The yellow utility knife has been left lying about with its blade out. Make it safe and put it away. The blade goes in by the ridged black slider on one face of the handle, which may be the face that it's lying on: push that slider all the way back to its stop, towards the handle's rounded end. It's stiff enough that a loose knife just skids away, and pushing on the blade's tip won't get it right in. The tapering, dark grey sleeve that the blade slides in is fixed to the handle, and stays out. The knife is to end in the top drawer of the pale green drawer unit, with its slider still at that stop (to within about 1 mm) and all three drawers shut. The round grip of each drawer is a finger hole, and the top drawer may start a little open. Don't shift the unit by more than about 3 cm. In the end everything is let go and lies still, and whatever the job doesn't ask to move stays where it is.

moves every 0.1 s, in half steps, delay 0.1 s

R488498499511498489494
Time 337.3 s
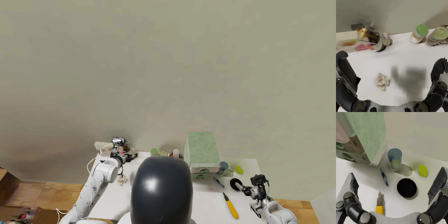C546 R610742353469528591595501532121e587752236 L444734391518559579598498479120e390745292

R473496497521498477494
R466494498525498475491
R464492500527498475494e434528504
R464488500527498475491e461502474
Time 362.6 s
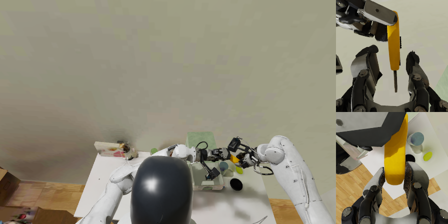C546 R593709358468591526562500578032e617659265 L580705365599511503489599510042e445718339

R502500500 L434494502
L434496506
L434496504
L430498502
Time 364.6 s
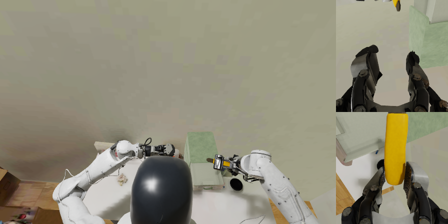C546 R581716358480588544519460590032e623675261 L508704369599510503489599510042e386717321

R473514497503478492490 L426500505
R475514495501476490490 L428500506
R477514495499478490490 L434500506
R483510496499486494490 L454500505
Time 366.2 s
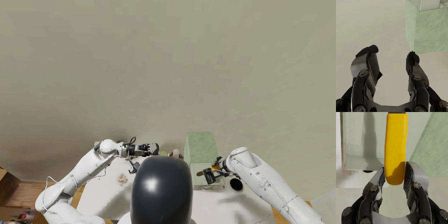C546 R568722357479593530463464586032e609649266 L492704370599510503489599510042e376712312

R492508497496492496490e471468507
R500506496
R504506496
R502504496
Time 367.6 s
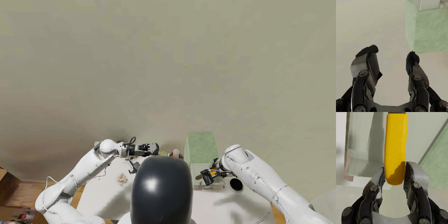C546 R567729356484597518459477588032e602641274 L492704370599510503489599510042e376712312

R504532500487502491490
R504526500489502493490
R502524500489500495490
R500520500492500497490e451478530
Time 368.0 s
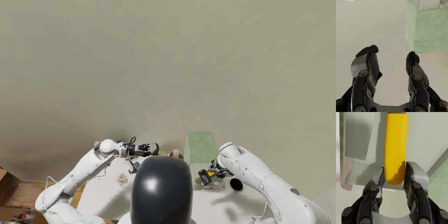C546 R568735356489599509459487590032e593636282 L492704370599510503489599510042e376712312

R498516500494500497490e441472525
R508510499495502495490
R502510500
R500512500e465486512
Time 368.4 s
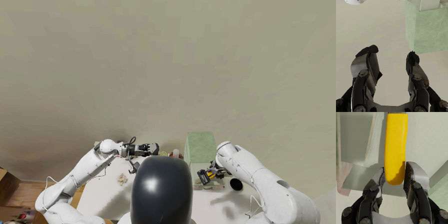C546 R568737356490599506459491591032e585633286 L492704370599510503489599510042e376712312

R500514500e455484513
R506514497
R504510496
R502506496e489498505
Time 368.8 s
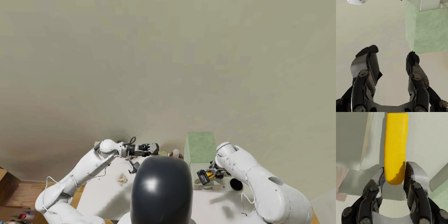C546 R568739356490599506459490591032e581631287 L492704370599510503489599510042e376712312

Re489496505
hold
hold
hold
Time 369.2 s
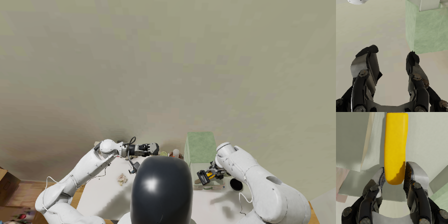C546 R568740356490599506459491591032e580631288 L492704370599510503489599510042e376712312

R500502498498500498514
R500500500498500498512
R500500502500500500509
hold
hold
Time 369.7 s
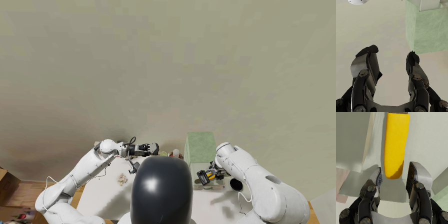C546 R568740356491599505460491591042e579631288 L492704370599510503489599510042e376712312

hold
R498482500504500502500 L516514478498500500495
R498464500511500505500 L533526456498500500495
R500458502513500507500 L540532443
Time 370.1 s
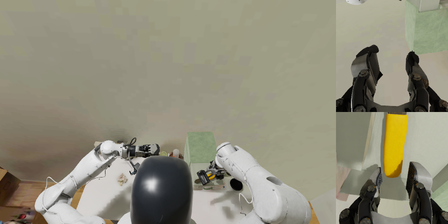C546 R568737356489599509459488591042e579630284 L495706367599510504490599509039e376713311

R502454502515502506500e486484449 L538534443500500500492
R500448500519502508500e481482442 L538536445500500500493
R504448500519502506500 L538534445498502500495
R514450496517502508500 L540532445498502500492
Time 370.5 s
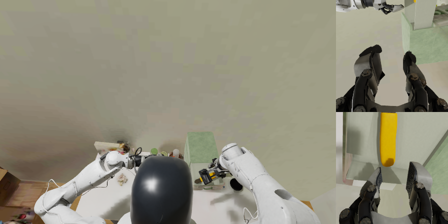C546 R568726356484596522461474588042e580628272 L503713355599510504489599509031e376717308

R521450493517502508500 L542532443500500498493
R523452493515502506500e505502441 L540532443
R529458491513500505500e500502452 L539532441498502500493
R541464487510502503500 L541532441498502500493
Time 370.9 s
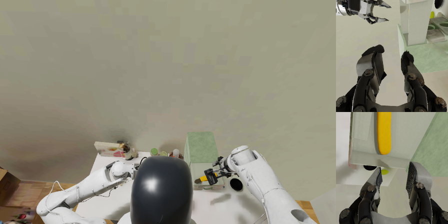C546 R572718354480593530462465586042e582629263 L509719346599510505490599509024e377720307

R541466487509502505500 L540530443498502498495
R521480493 L542532447498500498492
R508492501e482492498 L546532448498498498493
Re473488507 L546530448
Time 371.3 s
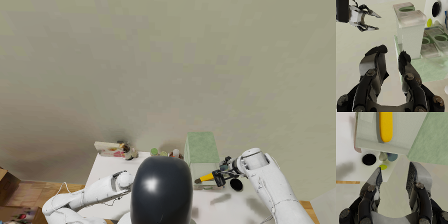C546 R577714353478592534463460584042e583630257 L518726337599509507490599509014e381726307

R504502500 L551530454496498496495
R502502500 L556530459495494495495
L556530459495494495500
L559528469493494495500
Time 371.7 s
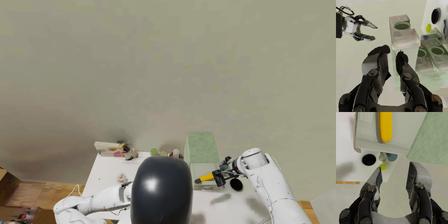C546 R577714353478592533464461584042e580628258 L528731329599506510493600507008e389735307

Re481492506 L562528479493490493500
Re479492507 L558526483493490493500
L539518485496496496500
L531512492498496496491
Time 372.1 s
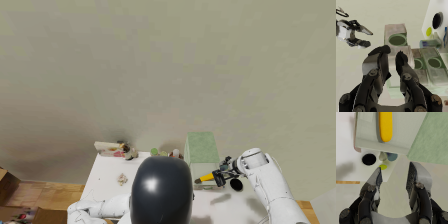C546 R577714353479592533464461584042e578628258 L539736326599503516497600503008e398744306

L532512496498494496491
L531514492496494496500
L525510493498496496500
L521508493498498498500
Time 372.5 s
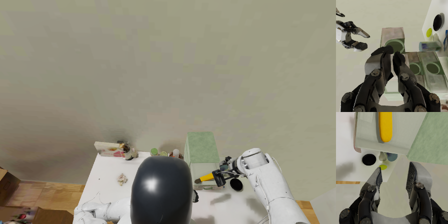C546 R577714353479592533464461584042e578627258 L545738325598500520499600501000e404748306

Re486494504 L518506496498496498500
Re486494504 L514504496
L513504494
L514504498500498498500
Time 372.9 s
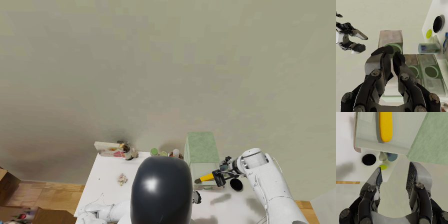C546 R577714353479592533464461584042e577627259 L548739325598500522500600500000e407750305

L514504498
L510504497
L506500497
hold
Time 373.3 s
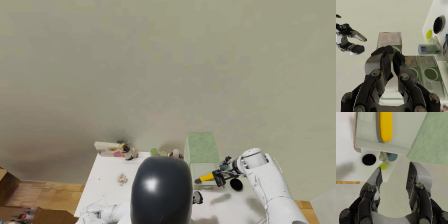C546 R577714353479592533464461584042e576627259 L549740325597499522501600500000e409750305

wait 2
L506498515
L508500533
L508498551
L507496558
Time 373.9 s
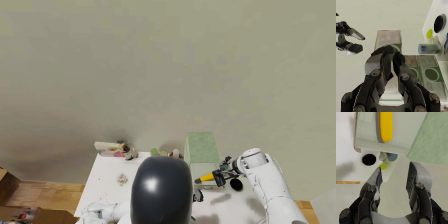C546 R577714353479592533464461584042e576627259 L551741330598500522501600499000e410750307

L504496568
L501496576
L499496563
L499496563
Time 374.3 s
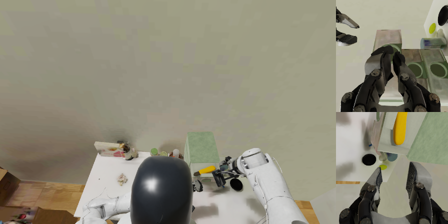C546 R577714353479592533464461584042e576627259 L551741344598500522501600499000e412748312

L500496568
L498496565
L499496559
L499496561
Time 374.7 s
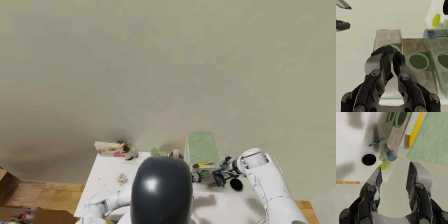C546 R577714353479592533464461584042e576627259 L551741354598500522501600499000e414746316

L498496555
L498496538
L500496516
L499496510
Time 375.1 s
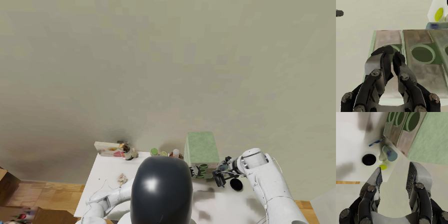C546 R577714353479592533464461584042e576627259 L551741361598500521500600500000e414744318

L477496493
L459496479
L456500471
L476500483
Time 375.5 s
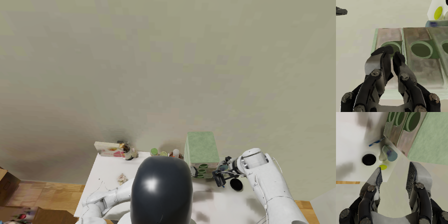C546 R577714353479592533464461584042e576627259 L545740357598500522500600500000e410744316

L480498486
L478496484
L478498484
L482498488
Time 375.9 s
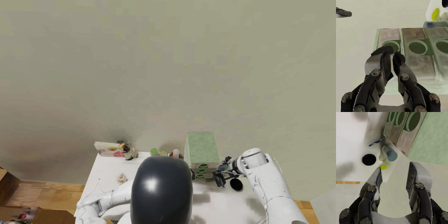C546 R577714353479592533464461584042e576627259 L541740354598500522500600500000e405744313

L487498491
L487498493
L487496493
L489496493
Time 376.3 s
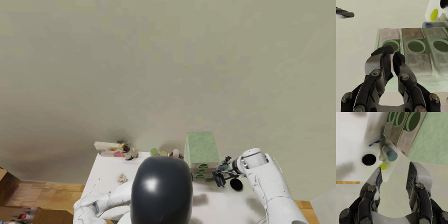C546 R577714353479592533464461584042e576627259 L539740353598500522501600500000e402743312

L489498493
L491498495
L496498498
hold
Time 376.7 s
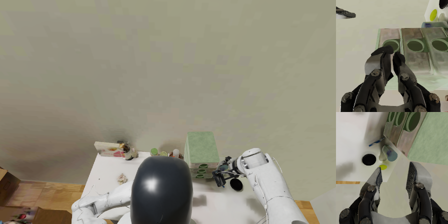C546 R577714353479592533464461584042e576627259 L538740352598499522501600500000e400743310

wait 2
L481498494500498500540
L467498490500498500540
L467500490500500500535
L475500491500500500516
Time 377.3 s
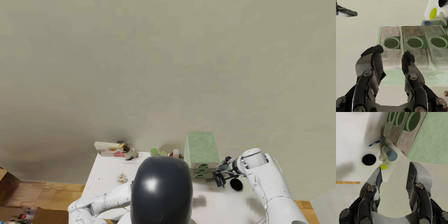C546 R577714353479592533464461584042e576627259 L533740350597499523501600500039e397742309

L479500490500500500505
L483500492
L485500496
L487498495
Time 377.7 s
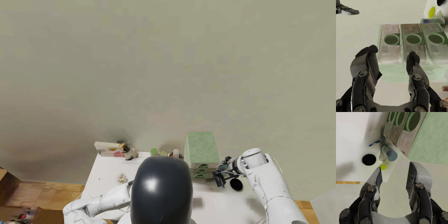C546 R577714353479592533464461584042e576627259 L529740349597500523500600500043e393740306

L489498493
L489500493
L489500495
L494500497
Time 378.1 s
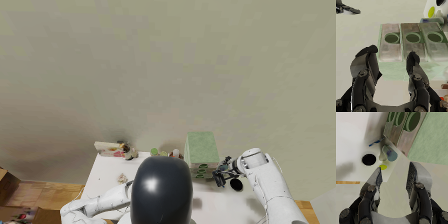C546 R577714353479592533464461584042e576627259 L527740348597500523500600500043e391739305

hold
hold
hold
hold
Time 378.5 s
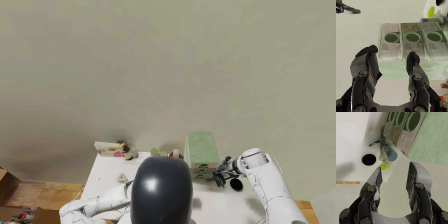C546 R577714353479592533464461584042e576627259 L526740348597499523501600500043e390739305

hold
hold
hold
hold
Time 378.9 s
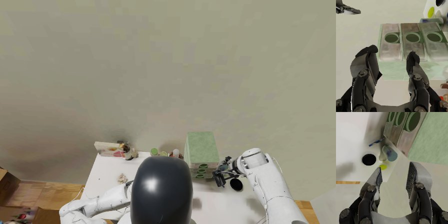C546 R577714353479592533464461584042e576627259 L526740348597499523501600500043e390739305

hold
hold
hold
hold
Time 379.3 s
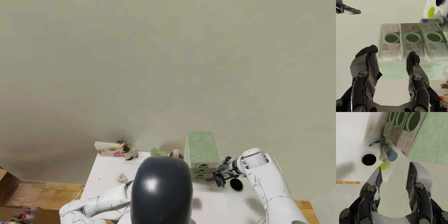C546 R577714353479592533464461584042e576627259 L526740348597499523501600500043e390739305

hold
hold
hold
hold
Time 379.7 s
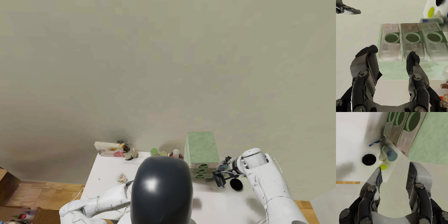C546 R577714353479592533464461584042e576627259 L526740348597499523501600500043e390739305

done
